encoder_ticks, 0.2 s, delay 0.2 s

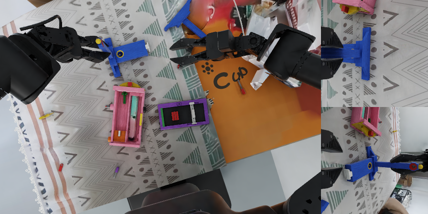R joints -53 -75 88 -102 -51 -13 35, 425 -162 78, 24 84 -49, 97 -25 3, 30. L joints -109 35 -120 -94 -116 -29 39, 498 60 113, -2 -50 -87, 100 -3 -1, 20. Camera 271 -55 808, -1 -1 -100, -31 -95 1
1444,1191,3046,892,1464,1905,2446,30,805,2446,679,983,725,1714,2489,20

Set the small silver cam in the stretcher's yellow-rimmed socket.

1491,1076,3076,801,1457,1866,2361,30,805,2446,679,983,725,1714,2489,0
